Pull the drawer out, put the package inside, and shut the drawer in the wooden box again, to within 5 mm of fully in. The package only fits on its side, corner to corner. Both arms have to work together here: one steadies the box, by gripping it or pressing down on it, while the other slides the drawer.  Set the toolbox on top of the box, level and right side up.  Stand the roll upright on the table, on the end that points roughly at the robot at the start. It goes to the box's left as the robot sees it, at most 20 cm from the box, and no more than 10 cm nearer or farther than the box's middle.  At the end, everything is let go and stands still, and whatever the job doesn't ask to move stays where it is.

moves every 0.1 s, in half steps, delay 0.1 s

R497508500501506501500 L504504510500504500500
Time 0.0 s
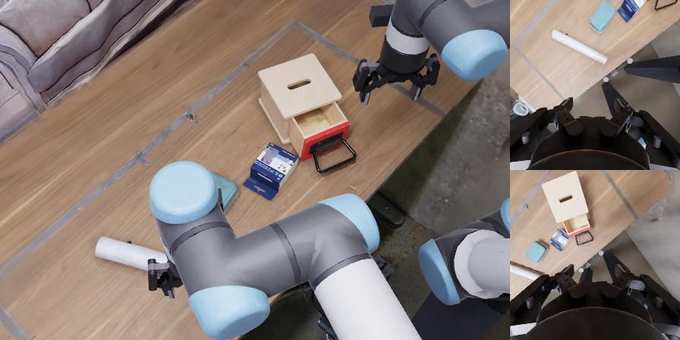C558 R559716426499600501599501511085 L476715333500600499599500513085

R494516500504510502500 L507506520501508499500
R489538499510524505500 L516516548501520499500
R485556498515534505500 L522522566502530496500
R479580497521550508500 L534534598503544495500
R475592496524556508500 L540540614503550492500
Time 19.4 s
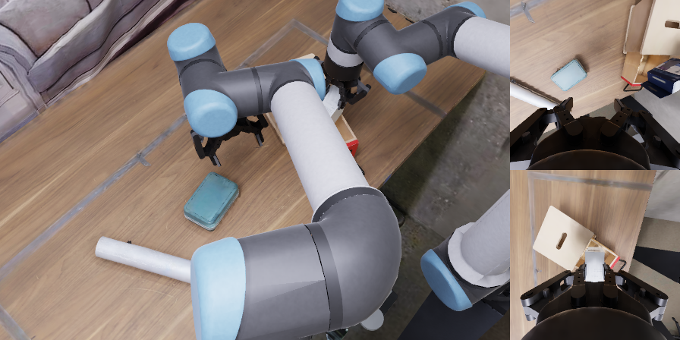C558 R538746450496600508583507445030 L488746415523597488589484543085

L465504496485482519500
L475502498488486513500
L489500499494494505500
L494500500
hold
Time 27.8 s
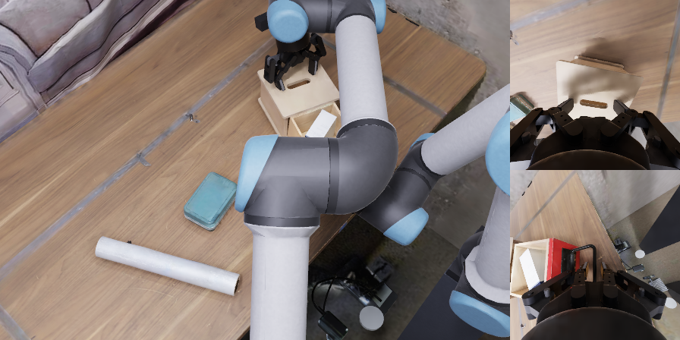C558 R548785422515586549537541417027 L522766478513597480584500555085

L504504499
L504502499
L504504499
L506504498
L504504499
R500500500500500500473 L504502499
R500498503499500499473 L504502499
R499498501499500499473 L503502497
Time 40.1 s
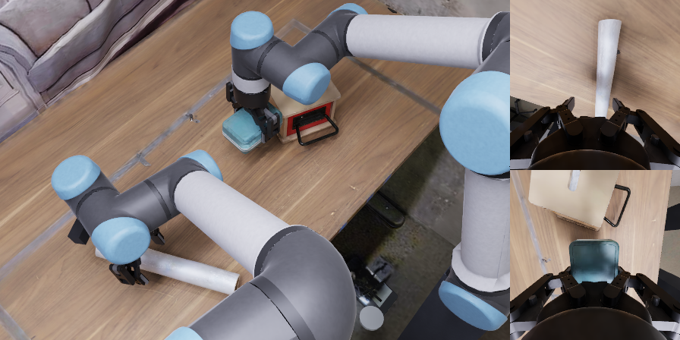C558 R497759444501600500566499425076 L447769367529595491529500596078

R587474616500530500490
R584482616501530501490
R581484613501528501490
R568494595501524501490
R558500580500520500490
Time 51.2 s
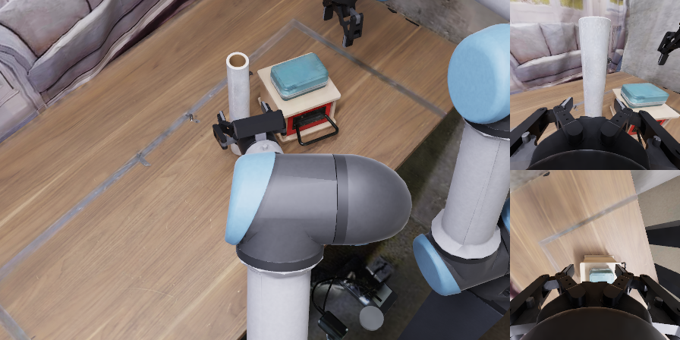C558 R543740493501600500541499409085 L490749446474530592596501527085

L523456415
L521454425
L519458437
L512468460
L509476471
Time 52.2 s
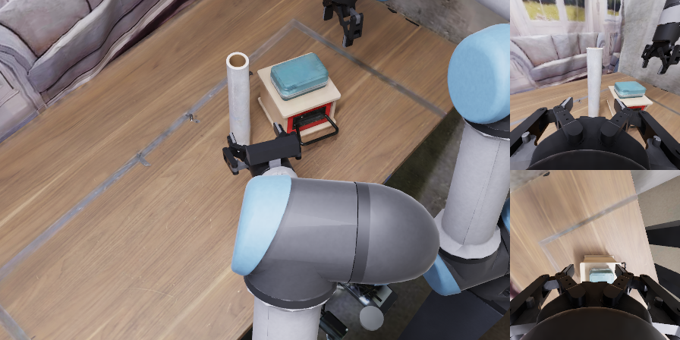C558 R543740493501600500541499409085 L496740427474530592596501527085

L499494499
L499494499
L500494500
L500494500
L500494500
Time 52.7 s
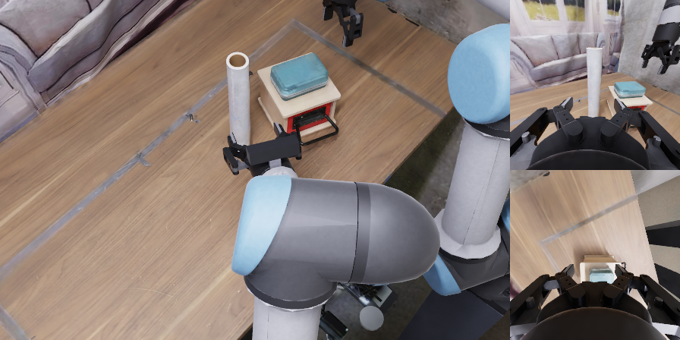C558 R543740493501600500541499409085 L496740427474530592596501527085

L499494499
L499494499
L497494500
L499496501
L499496501
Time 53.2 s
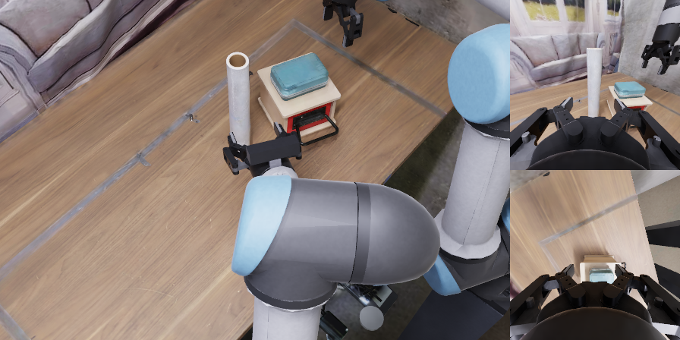C558 R543740493501600500541499409085 L496739427474530592596500527085

L500496500
L500496500
L500496500
L500496500
L500496500
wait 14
done
